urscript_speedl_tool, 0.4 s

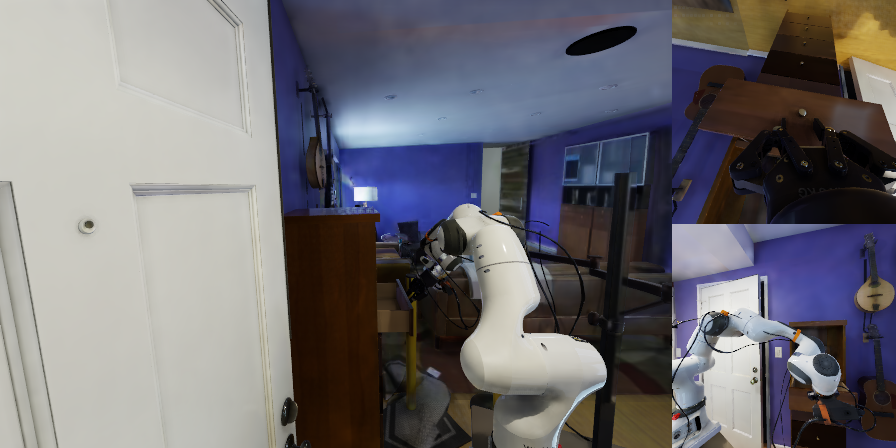R 320 532 1207, -66 74 14, -2 17 -99, 50. Camera 108, 0 14 99, 100 4 0

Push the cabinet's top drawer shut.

speedl(in_tool([-0.125, 0.000, 0.115, -0.01, 0.00, 0.01]), a=5)
rq_move(109)
